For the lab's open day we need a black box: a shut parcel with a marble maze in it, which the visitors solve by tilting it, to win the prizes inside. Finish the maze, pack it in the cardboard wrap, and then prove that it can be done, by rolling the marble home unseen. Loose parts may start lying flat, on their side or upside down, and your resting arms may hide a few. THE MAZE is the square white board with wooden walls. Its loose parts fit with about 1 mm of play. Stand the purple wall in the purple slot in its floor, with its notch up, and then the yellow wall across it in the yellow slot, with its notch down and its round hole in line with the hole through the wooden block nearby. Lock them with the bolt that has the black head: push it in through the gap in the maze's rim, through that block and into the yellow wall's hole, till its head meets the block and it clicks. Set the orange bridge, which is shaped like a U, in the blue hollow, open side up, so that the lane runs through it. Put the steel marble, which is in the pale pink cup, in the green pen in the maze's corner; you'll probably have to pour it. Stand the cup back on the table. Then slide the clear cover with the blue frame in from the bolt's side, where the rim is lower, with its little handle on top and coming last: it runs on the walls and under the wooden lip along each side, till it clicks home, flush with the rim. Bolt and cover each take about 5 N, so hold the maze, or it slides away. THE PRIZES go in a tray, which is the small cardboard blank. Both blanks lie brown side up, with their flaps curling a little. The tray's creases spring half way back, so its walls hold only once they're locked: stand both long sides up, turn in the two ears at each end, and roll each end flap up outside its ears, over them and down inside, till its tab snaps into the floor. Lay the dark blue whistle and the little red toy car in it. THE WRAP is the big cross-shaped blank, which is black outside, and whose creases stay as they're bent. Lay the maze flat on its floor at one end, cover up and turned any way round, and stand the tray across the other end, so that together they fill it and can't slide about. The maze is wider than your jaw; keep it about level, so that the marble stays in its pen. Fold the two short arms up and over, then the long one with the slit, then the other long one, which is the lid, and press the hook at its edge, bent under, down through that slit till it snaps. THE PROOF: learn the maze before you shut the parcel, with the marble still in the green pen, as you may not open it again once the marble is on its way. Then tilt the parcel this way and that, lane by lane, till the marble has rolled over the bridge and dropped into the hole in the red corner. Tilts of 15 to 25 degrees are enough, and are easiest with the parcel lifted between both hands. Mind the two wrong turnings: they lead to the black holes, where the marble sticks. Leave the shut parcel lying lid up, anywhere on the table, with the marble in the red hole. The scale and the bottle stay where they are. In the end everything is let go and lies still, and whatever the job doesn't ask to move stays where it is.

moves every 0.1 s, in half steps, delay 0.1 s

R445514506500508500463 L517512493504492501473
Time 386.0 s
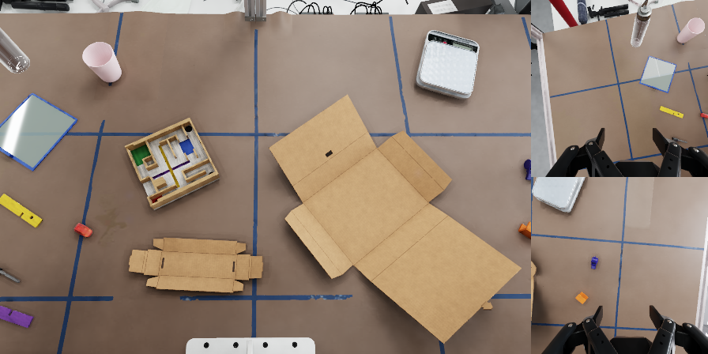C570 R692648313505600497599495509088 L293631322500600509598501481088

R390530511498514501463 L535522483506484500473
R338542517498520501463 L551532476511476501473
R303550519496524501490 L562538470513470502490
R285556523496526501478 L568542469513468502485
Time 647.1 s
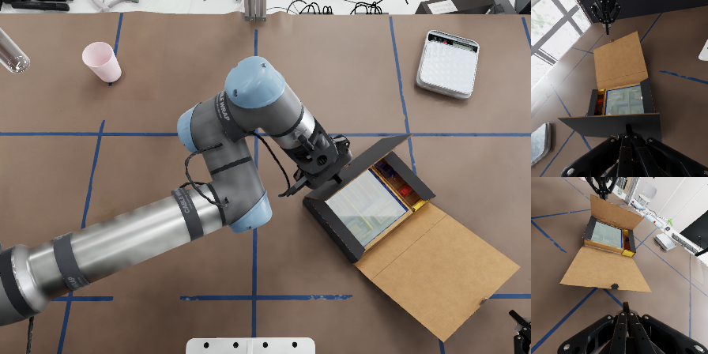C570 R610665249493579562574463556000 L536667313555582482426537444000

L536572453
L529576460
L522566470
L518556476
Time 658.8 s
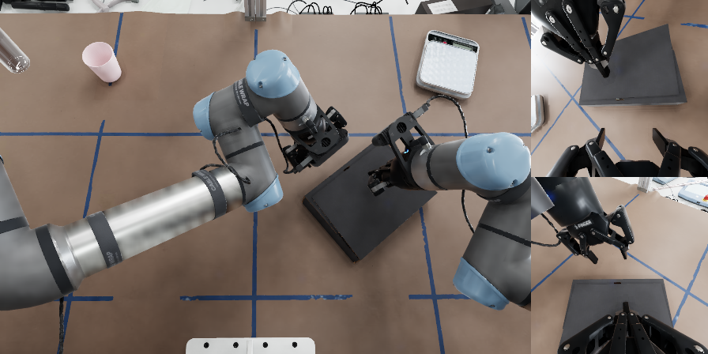C570 R557675318478593528578500562000 L534684335542591497425532442088

R576502340508500506500 L517512495506496505500
R576504340508500506500 L510506497
R578528352506500506500 L506502498
R579552364506500505500
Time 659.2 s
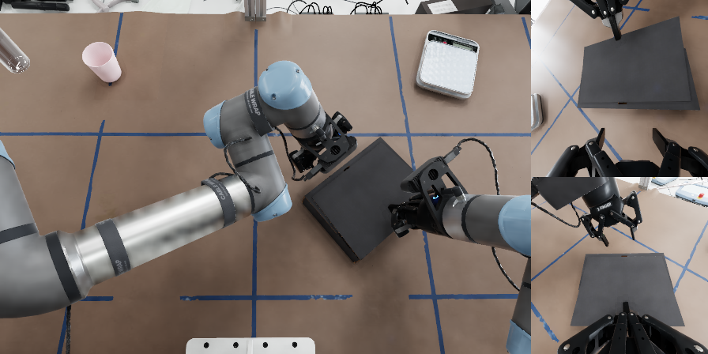C570 R566676299475592531578500562000 L536686335540592500426532442088

R562548403
R543536436
R529524466
R516512483
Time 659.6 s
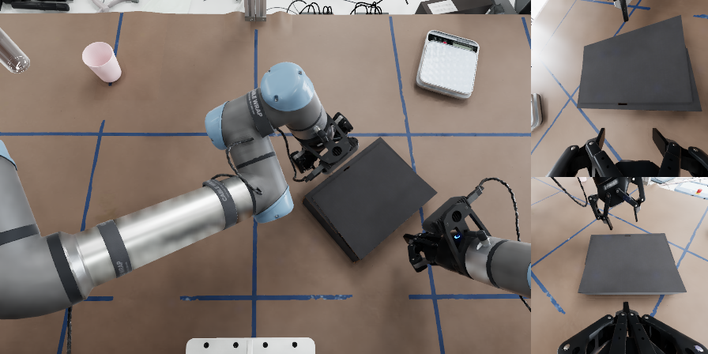C570 R573681286474591533578500562000 L536686335539592501426532441088

R510506493
R505504496
R504502499
hold
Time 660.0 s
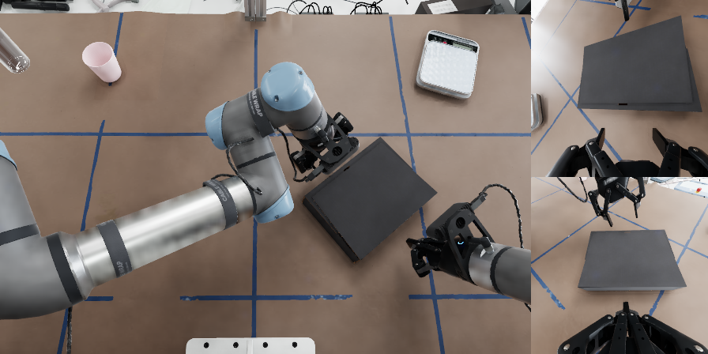C570 R574682284474591533578500562000 L536686335539592501426532441088

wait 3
R493520511 L505520494
R489540518 L511540488
R480548525 L515552481
R475550529 L521554475
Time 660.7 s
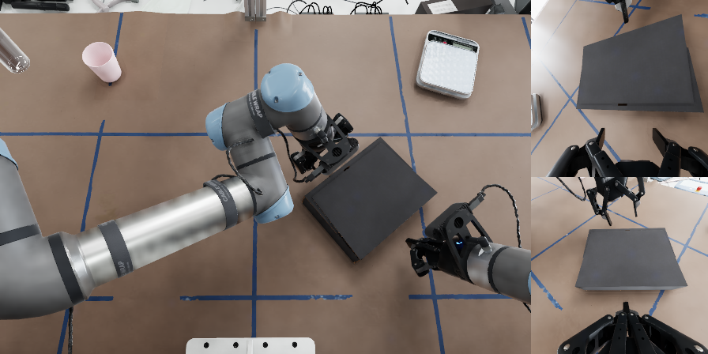C570 R575683285474591533578500562000 L537687334540592501426532442088

R473538529 L523540472
R473524529 L524528470
R479512525 L521516473
R481504520 L518508476
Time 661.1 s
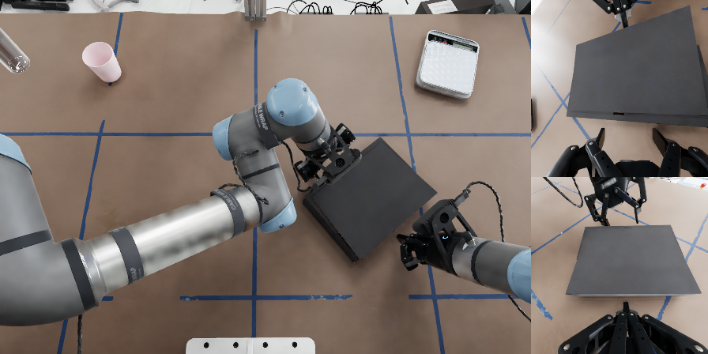C570 R572689288474591533578500562000 L539692332539592501426532442088

R486500515 L515504481499500498500
R487498512 L514502483
R490498507 L511500488
R493498504 L508498491
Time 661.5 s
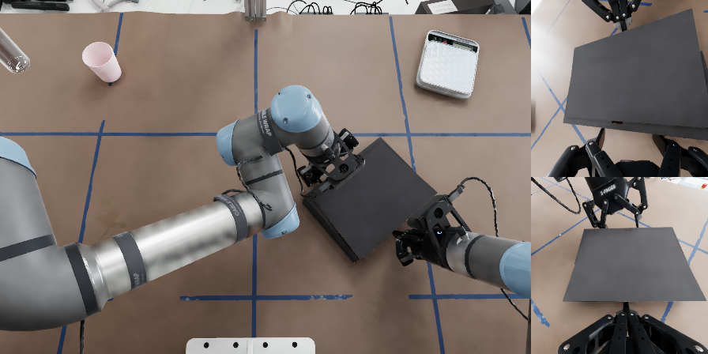C570 R570690290474591533578500562000 L541693329540592501426533441088

R493498504 L508498491
R495496504 L508498491
R495496504 L508500491
R495496504 L507500489
R495496504 L507500489
R493496504 L507500489
R493496504 L507500489
R493496504 L507500489
R492496502 L507500489
R492496502 L507500489
R492496502 L507500489
R496498499 L503500495
R499498498 L496502501500498500500
R499502498 L496504501499498503500
R499504498 L498506501
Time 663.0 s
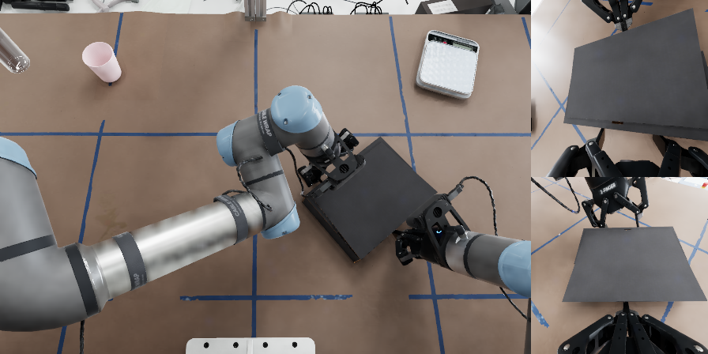C570 R570690290474591533578500562000 L541693329540592501426533441088

R499506498 L498508501497500505500
R499508498 L498512501495500506500
R496506501 L501508496
R493504504 L506504492
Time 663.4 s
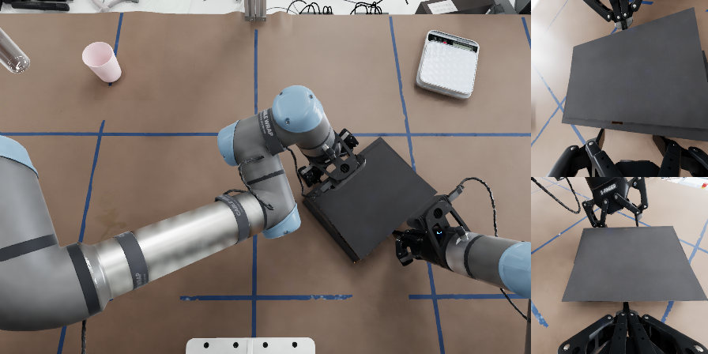C570 R571690290474591533578500562000 L541694329539592500426531441088

R491500505 L506502492
R491498505 L508500491498502501500
R491496505 L509498489
R489494505 L510498486
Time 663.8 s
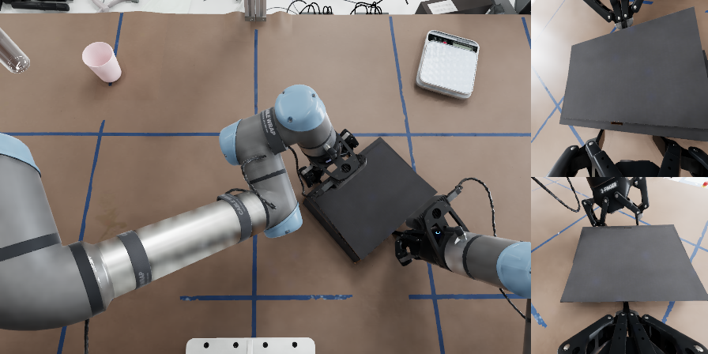C570 R570691290474591533578500562000 L541694329538593499426530440088

R489494505501498504500 L514498483
R489492505 L516496483497502497500
R489492505 L516496483
R489492505 L516496483
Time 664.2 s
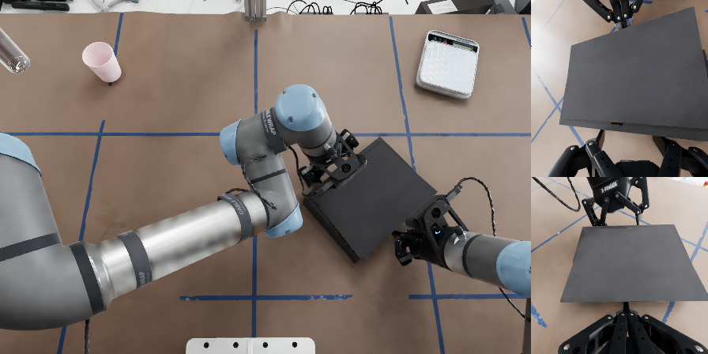C570 R570691290474591533578500562000 L541695329537593499425530441088

R489492505 L516496483
R489492505 L515496481
R489492505 L514496483
R489492505 L513496481
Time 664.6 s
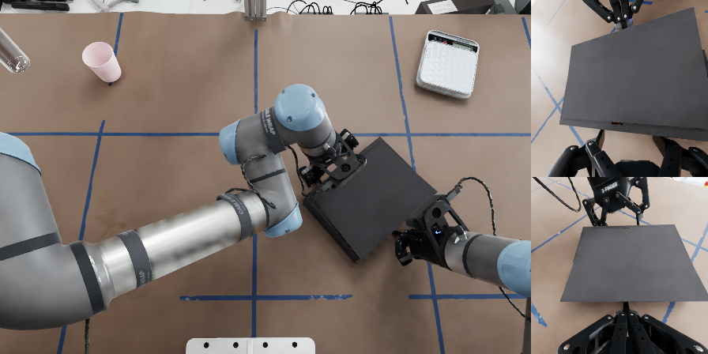C570 R570691290474591532578500563000 L541695329538593499425530440088

R489492505 L514496483
R489492505 L514496483
R489492505 L516496483
R489492505 L516496483
R489492505 L516496483
R489492505 L516496483
R489492505 L514496483
R489492505 L514496483
R489492505 L514496483
R487480506 L513484481
R487468506 L513472481
R487462506 L513468481
R484456509503496503500 L504464480497498499500
R480456510503492503500 L497464476497494499500
R478456511503488503500 L490462474497490499500
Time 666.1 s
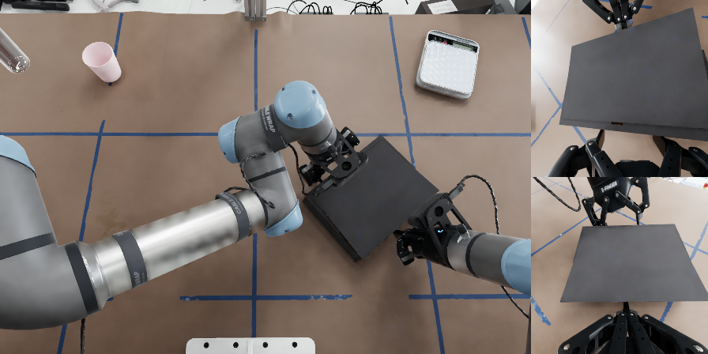C570 R570688290474591532578500563000 L541692329538593499426530440088

R478464511503490503500 L492470475499492498500
R474466512503488503500 L488474474499490498500
R473470513501486504500 L483476474499488498500
R469470514501484504500 L479476473499486496500
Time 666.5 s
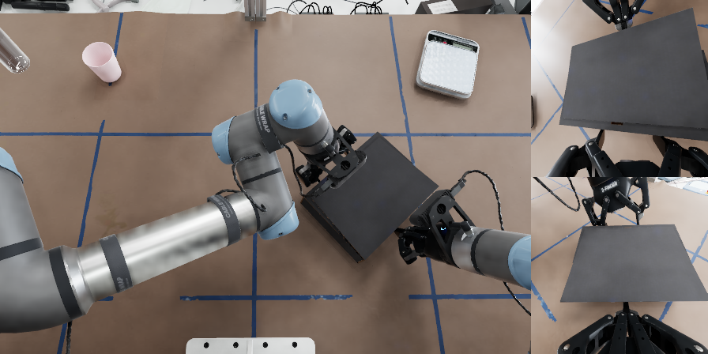C570 R570685291472591531575500566000 L538688328538593501428530437088

R467468514501482504500 L472476471497484497500
R470472511501486504500 L480480475497488497500
R468472512501486504500 L479480473497488499500
R468472512503484503500 L479478473499486498500
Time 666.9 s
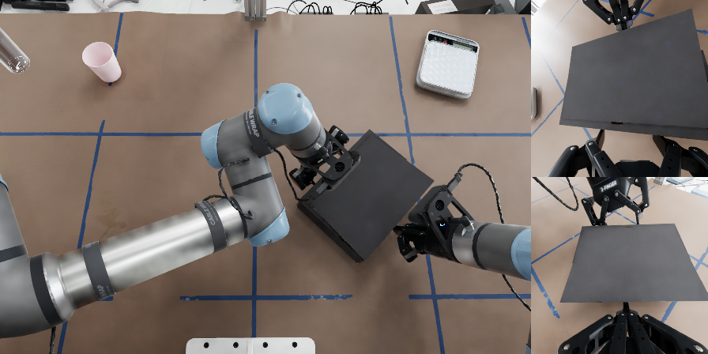C570 R568683292471591529571500571000 L534686326538592503432530433088

R467470514503482503500 L477478472499486498500
R465468515503480503500 L475476472499484498500
R468472512501486504500 L482480474499488498500
R468472512501484504500 L482480474499486498500
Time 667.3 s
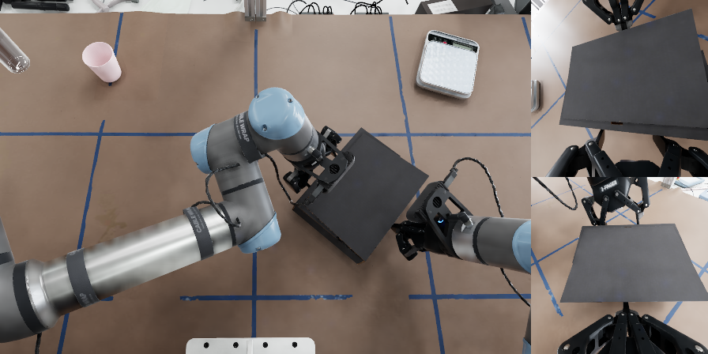C570 R566681292469591527565500576000 L530684325537593506437530428088

R466472513501484504500 L479478473499486498500
R467470514501482504500 L477476474497484497500
R465468515501482504500 L475476472497484497500
R468472512501486504500 L482480476497488497500
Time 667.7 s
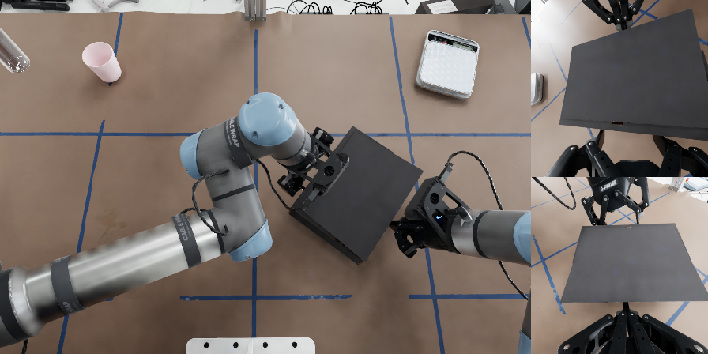C570 R564679293467591525560500580000 L526682323537593509442530424088

R468472512503486503500 L484480476499488498500
R468474512503486503500 L485480478499488498500
R468474512503486503500 L487480477499488498500
R468474512501486504500 L487480477499490498500
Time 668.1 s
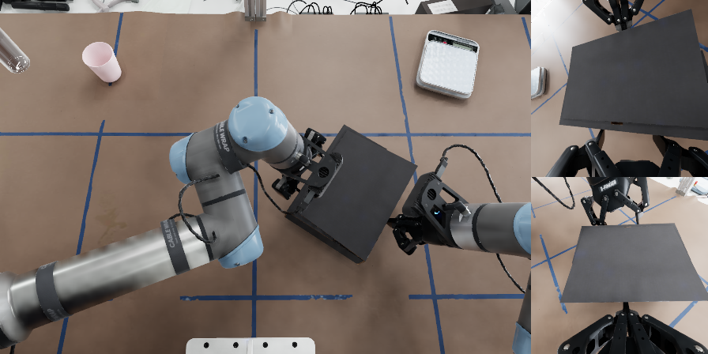C570 R562677294466591523556500583000 L522680322536593511447530421088

R468474510501486504500 L487482479499490498500
R469476509501488504500 L490482480499492498500
R471478509501490504500 L494484481499492498500
R473478508501490504500 L494486481499492498500
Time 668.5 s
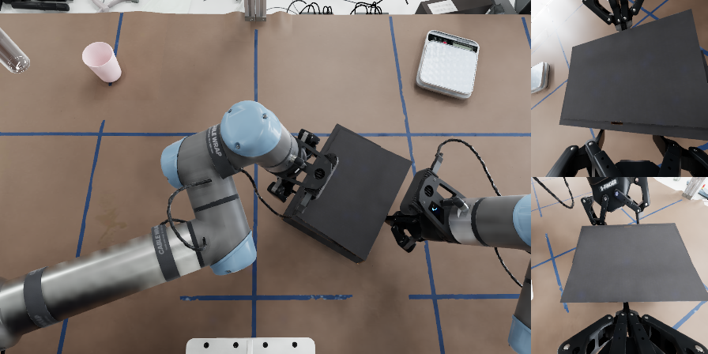C570 R561676295465591521552500586000 L520678321536593512450530419088

R473478508501492504500 L497486482499494496500
R473480508501492504500 L498486482499494496500
R475480508501492504500 L499488484499494496500
R475480508501492504500 L499488484
